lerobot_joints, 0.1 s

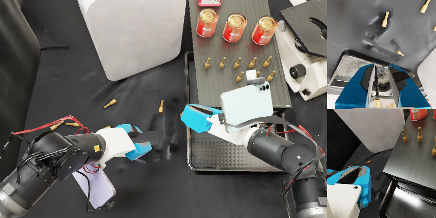R joints 0 65 -47 56 46 94, 336 -93 214, 60 58 -55, 36 -81 -45, 5. L joints -34 73 -64 -5 55 -22, 275 26 159, 37 -37 -85, 82 57 10, 25. Camera 47 -20 886, 40 -1 -92, 1 -100 2
{"right_j1.pos": 0.0, "right_j2.pos": 64.8, "right_j3.pos": -47.3, "right_j4.pos": 56.5, "right_j5.pos": 46.1, "right_j6.pos": 93.7, "right_grip.pos": 4, "left_j1.pos": -33.7, "left_j2.pos": 72.9, "left_j3.pos": -63.9, "left_j4.pos": -5.1, "left_j5.pos": 55.4, "left_j6.pos": -22.0, "left_grip.pos": 18}

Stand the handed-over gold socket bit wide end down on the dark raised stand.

{"right_j1.pos": -0.9, "right_j2.pos": 65.0, "right_j3.pos": -51.1, "right_j4.pos": 49.5, "right_j5.pos": 42.7, "right_j6.pos": 97.5, "right_grip.pos": 0, "left_j1.pos": -31.1, "left_j2.pos": 78.7, "left_j3.pos": -66.0, "left_j4.pos": -6.5, "left_j5.pos": 59.1, "left_j6.pos": -16.4, "left_grip.pos": 18}
